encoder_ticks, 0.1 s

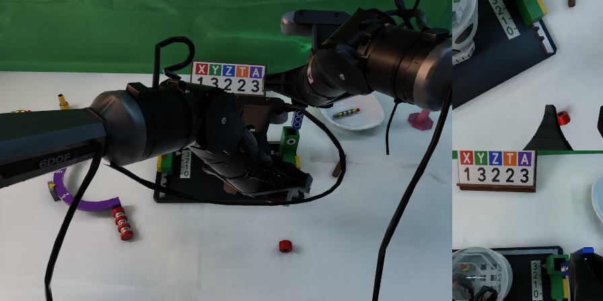R joints 31 110 -90 -26 41 46, 473 -94 161, 63 2 -78, 1 -100 -2, 7. L joints -42 109 -79 -18 36 -6, 329 -44 105, 23 -45 -86, -44 -84 32, 36. Camera 17 30 537, 67 -1 -75, 1 -100 3
2396,3298,1024,1747,2515,2571,7,1571,3290,1150,1840,2460,1981,36

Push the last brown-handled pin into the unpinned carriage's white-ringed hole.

2397,3312,1039,1724,2477,2580,0,1536,3314,1175,1774,2383,2055,37
